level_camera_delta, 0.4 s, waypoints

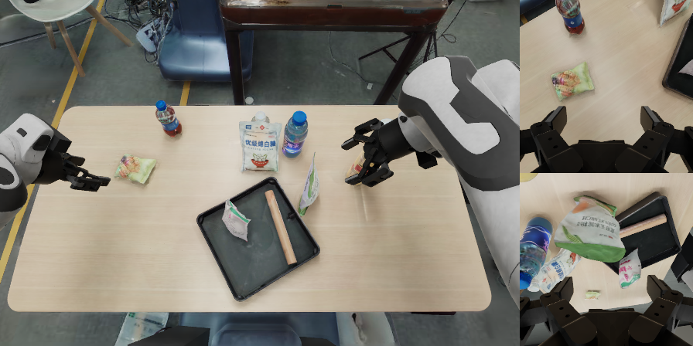R 200 613 280, -58 81 -6, -4 -10 -99, 85. L -397 626 267, 26 92 29, 81 -5 -58, 85. Camera 895, -1 92 39, 100 1 0

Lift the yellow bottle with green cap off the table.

R654518580507473517499 L500500500500500500501
